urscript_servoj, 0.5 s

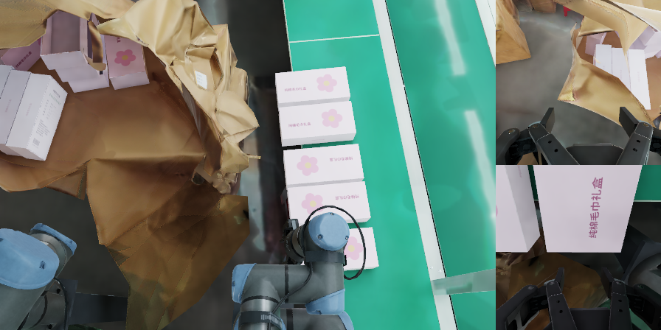R joints -86 -54 -152 -65 105 84, 202 -351 79, -4 26 -97, -98 -17 -1, 53. L joints -24 -66 -102 -88 65 61, 372 540 426, 48 3 -87, 3 -100 -2, 87. Camera 55 -333 1228, 31 9 -95, 10 -99 -6
servoj([-1.4935, -0.9476, -2.6499, -1.1355, 1.8331, 1.4574]) # right
rq_move(101) # right
servoj([-0.4118, -1.1489, -1.7799, -1.5312, 1.1264, 1.0649]) # left
rq_move(1) # left

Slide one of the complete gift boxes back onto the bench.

servoj([-1.4959, -0.9999, -2.7016, -1.0317, 1.8336, 1.4557]) # right
